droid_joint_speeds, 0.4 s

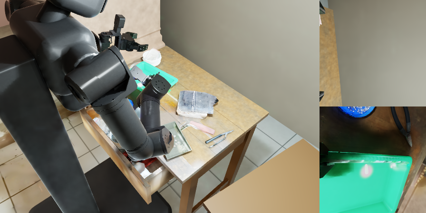R joints -11 -18 52 -102 36 26 51, 369 78 38, 21 60 -77, 92 15 37, 4. L joints 22 9 3 -137 8 40 -6, 466 220 228, 96 -15 -25, -16 -99 0, 107. Camera -188 -701 920, 44 54 -72, 77 -63 0

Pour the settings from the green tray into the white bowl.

[-0.06, -0.04, 0.10, 0.06, -0.11, 0.00, -0.11, 1.00, 0.00, 0.00, 0.00, 0.00, 0.00, 0.00, 0.00, 0.00]
